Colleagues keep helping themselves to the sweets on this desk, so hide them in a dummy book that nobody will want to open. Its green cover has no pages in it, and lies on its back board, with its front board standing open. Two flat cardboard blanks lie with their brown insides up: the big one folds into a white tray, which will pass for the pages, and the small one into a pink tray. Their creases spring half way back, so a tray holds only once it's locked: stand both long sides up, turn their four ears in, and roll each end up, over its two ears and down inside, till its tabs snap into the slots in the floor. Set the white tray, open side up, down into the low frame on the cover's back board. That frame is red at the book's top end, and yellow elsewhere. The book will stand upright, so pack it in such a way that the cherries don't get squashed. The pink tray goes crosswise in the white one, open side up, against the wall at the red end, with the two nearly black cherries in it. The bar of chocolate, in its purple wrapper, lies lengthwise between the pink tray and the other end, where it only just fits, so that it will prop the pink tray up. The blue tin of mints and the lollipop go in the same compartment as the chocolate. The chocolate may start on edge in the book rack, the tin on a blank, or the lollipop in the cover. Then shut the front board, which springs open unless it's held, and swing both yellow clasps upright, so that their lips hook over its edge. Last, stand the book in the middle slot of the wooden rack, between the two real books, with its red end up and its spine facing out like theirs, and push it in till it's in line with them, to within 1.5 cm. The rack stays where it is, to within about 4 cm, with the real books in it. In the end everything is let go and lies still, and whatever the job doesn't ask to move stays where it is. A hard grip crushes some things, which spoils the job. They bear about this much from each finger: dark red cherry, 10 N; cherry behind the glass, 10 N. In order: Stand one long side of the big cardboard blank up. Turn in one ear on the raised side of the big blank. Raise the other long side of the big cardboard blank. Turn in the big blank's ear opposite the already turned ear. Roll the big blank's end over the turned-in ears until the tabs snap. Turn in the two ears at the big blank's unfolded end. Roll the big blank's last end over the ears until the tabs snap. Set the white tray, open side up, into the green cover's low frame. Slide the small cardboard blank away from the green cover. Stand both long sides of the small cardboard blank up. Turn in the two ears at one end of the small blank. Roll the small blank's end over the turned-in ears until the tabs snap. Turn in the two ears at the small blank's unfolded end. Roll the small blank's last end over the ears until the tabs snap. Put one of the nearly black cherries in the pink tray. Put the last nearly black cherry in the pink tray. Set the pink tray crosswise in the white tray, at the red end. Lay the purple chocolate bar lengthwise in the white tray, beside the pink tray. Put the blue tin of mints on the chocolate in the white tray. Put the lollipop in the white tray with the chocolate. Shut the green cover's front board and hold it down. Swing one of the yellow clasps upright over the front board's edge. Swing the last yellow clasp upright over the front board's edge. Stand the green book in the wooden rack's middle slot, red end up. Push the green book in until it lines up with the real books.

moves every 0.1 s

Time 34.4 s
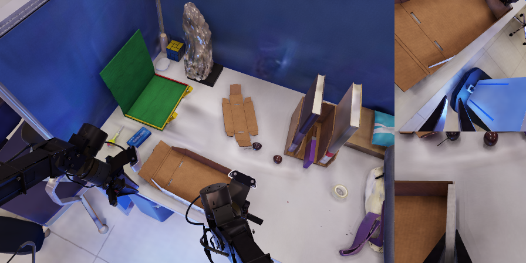C559 R530681305531574560589500454008 L460671305563577491532464412016

L503496500
L502498500
hold
hold
hold
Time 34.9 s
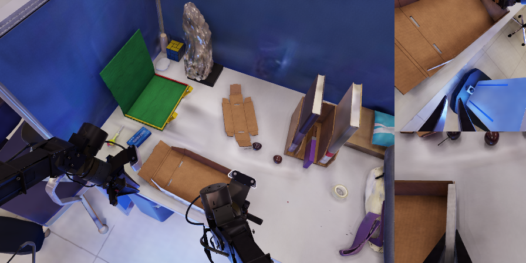C559 R530681305530574560589500455008 L461670305563577490531464412016

L508512502497495500484
L516525503495490501484
L514523502495491501494
L512516512496491502500
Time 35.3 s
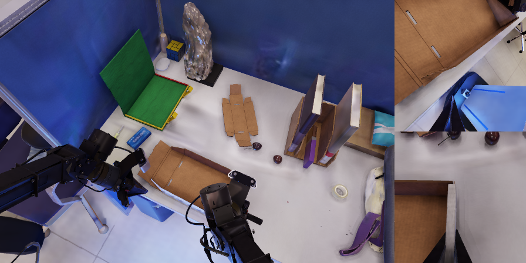C559 R530681305530574560589500455008 L466676305565576492538459417000

L514512521496490503500
L517510522496489503500
L518506519495488503500
L519503516495487503500
